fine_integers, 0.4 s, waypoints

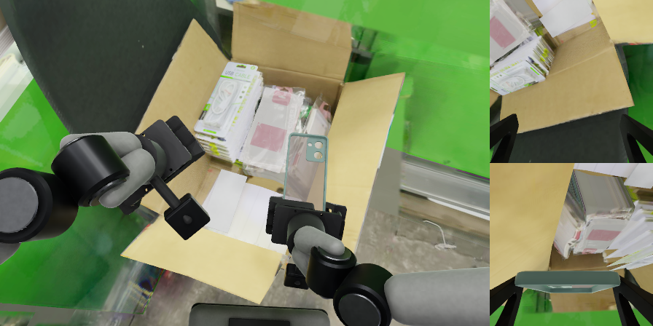R 346 -65 306, 67 -7 -74, 10 99 -1, 77. L 356 162 431, 30 1 -95, -63 75 -19, 89. Camera 154 15 936, 39 4 -92, 5 -100 -3
34648,-6466,30567,1208,24035,-540,7651,35644,16221,43071,-10088,26646,-1425,8886

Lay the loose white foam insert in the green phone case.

34643,-6461,30562,1206,24036,-537,6513,38042,21987,37975,-10725,25454,-5331,8886
